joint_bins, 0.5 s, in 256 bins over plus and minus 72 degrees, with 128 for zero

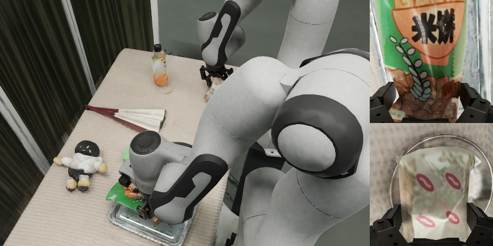R joints -11 4 -20 -162 -11 154 27, 260 -426 40, -22 1 -98, -97 6 22, 72. L joints 14 -15 -33 -172 -22 157 -31, 301 183 92, 0 0 -100, -20 -98 0, 74. Camera 93 534 987, 20 -59 -78, -95 -32 0

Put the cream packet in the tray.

128 126 128 128 127 126 128 216 129 126 130 128 129 126 130 222
